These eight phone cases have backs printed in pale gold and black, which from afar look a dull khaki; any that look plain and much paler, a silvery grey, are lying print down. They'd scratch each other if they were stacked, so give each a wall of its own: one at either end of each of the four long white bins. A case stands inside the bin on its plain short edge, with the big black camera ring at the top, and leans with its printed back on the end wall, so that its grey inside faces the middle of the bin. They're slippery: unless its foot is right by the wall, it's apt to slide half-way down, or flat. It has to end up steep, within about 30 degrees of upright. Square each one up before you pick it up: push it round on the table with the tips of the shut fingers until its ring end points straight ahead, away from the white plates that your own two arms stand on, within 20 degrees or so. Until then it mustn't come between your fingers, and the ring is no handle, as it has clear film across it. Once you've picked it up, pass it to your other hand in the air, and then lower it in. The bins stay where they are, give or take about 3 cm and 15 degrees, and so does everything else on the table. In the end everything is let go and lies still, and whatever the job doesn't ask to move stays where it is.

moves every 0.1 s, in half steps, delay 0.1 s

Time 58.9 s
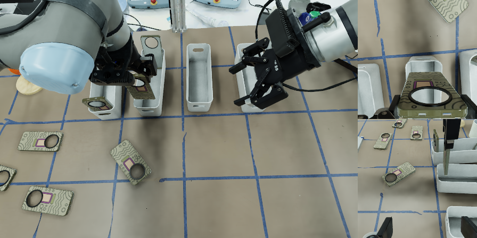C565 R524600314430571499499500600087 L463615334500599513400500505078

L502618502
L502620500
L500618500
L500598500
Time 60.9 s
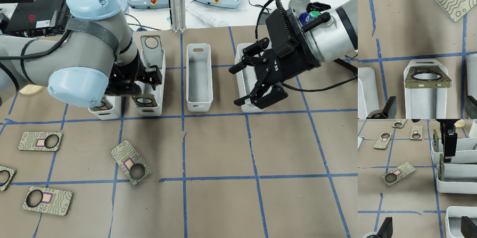C565 R524600314430571499499500600087 L463625335500599513400500504088

L500454510
L500472506
L498482502
L498488502
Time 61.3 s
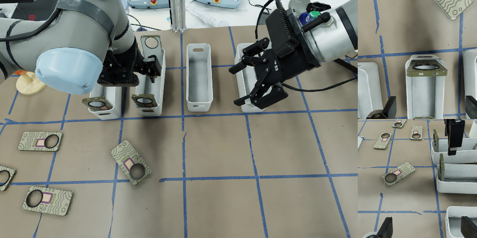C565 R524600314430571499499500600087 L463619336500599513400500504088

L498490500
L498494500
L498496500
L500496500
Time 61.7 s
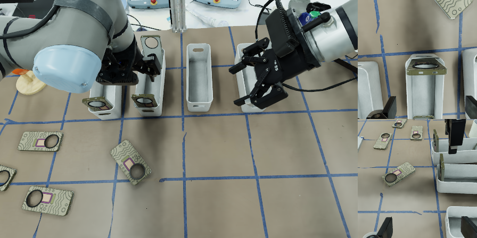C565 R524600314430571499499500600087 L463618336501599513400500504088

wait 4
L496496496500506502460
L494494490500512504460
L488496478502534510460
L482496466502552516490
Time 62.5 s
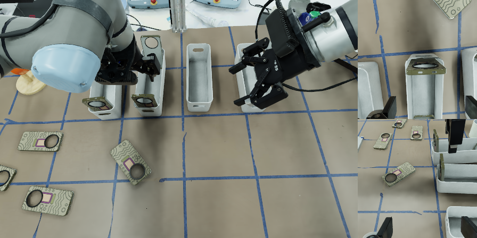C565 R524600314430571499499500600087 L463617336500599514400499507076

L473512446500580524460
L465522434500600532460
L461550422496618536460
L457572416494628540460
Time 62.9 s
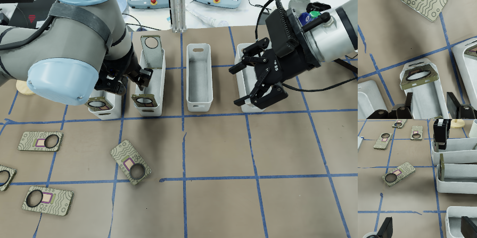C565 R524600314430571499499500600087 L460618331496599515407491535043

L455602414492630542462
L455624414490630544475
L457646418490624542489
L459660420488618540493
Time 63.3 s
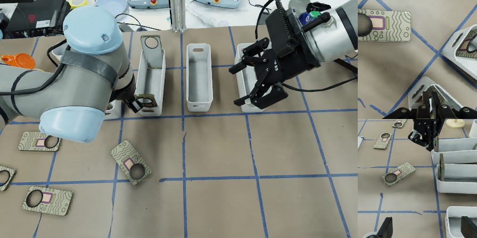C565 R524600314430571499499500600087 L455628321487598517440479577005

L465654430488602536500
L469646438488588532500
L476618452490566524500
L482592464492548518500
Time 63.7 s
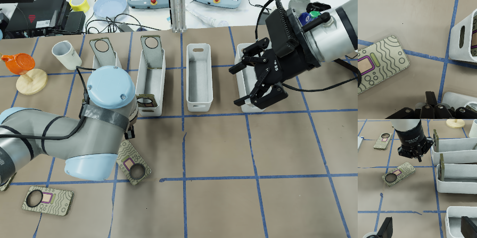C565 R524600314430571499499500600087 L451646313480596520483476596000

L488562476496530512500
L494538484498518506500
L496522490498510504500
L498512494
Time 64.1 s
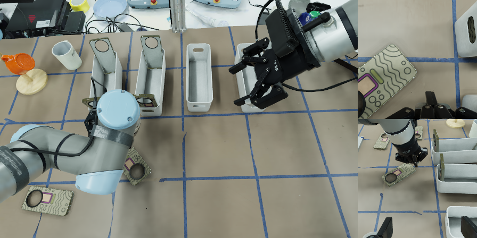C565 R524600314430571499499500600087 L449654310478595522499478597000

L498508496
L500506498
L500506498
L500504498
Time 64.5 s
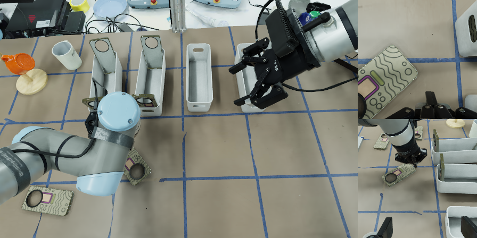C565 R524600314430571499499500600087 L449656309478595521501478598000

L500504498
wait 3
L500516500
L502530500
L504560502
L504586504
L504588504
L504584504
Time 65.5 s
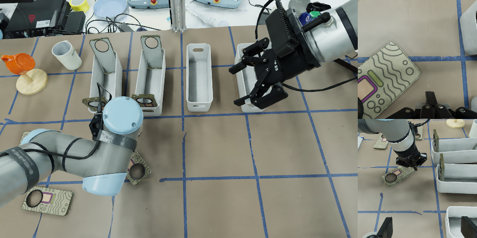C565 R524600314430571499499500600087 L449663310478595521501478598000

L494560496
L482538488
L464522476
L446510469
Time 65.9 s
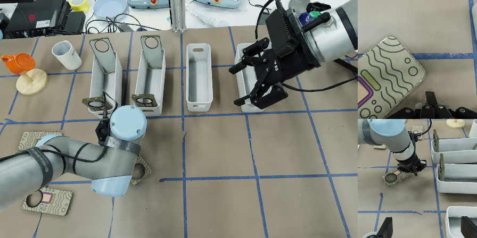C565 R524600314430571499499500600087 L449670309478595521501478598000

L432506457
L420500449
L407498427
L399498411
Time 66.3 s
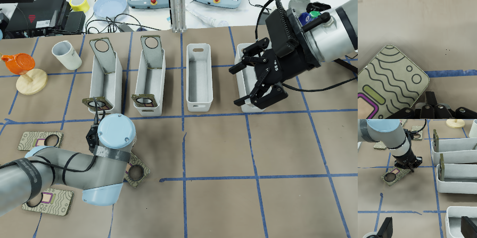C565 R524600314430571499499500600087 L440671303477595521501479598000

L399498385
L401498363
L419500345
L434500333
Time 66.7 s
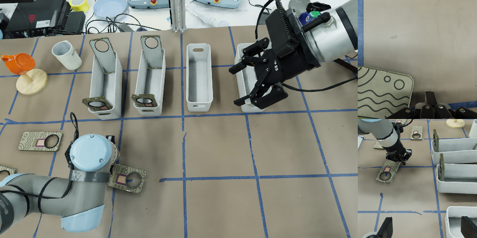C565 R524600314430571499499500600087 L428671289478595521501479598000

L460500330
L480500334
L501500346
L515502356
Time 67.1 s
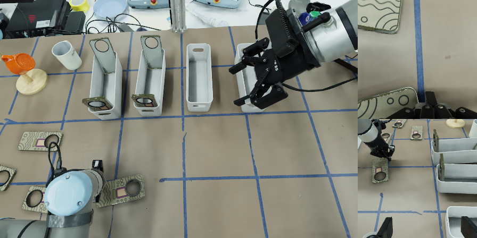C565 R524600314430571499499500600087 L423671269478595521501478598000

L529502372496498502500
L537502384494496502500
L545502398490496504500
L549500406490496506500
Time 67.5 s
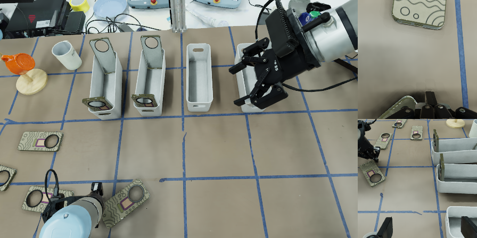C565 R524600314430571499499500600087 L426671255477595520501480598000

L553500415490496506500
L557498425492496508500
L561498433494496506500
L563498439498498506500
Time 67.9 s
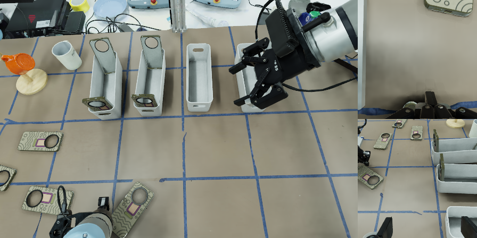C565 R524600314430571499499500600087 L432671245474595515500484599000

L567498445
L570498449504500502500
L576498455506502498500
L580498459508502496500
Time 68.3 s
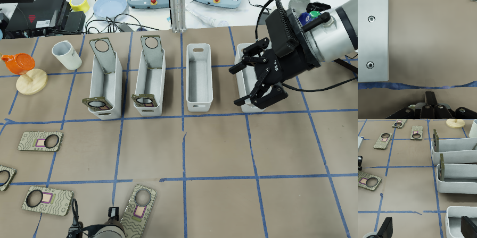C565 R524600314430571499499500600087 L441671237473595515500484599000

L570498467508502494500
L560498473508502494500
L542498482506502496500
L528498490
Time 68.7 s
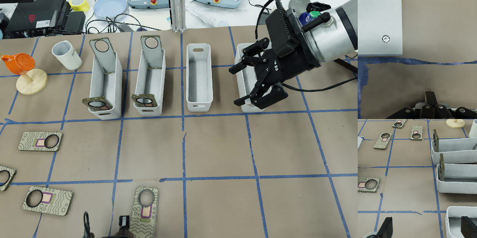C565 R524600314430571499499500600087 L449671234474595518500481598000

L516498494
L508498498
L504498500
hold
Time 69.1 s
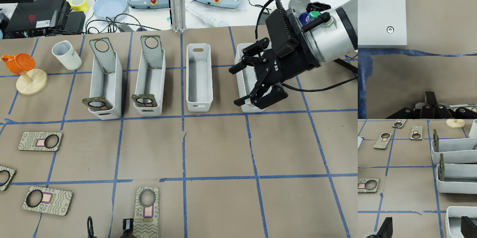C565 R524600314430571499499500600087 L451671232475595520501480598000

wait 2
L500484502
L498470502
L498452504496508500500
L498438506494518502500
L506448514488542500540
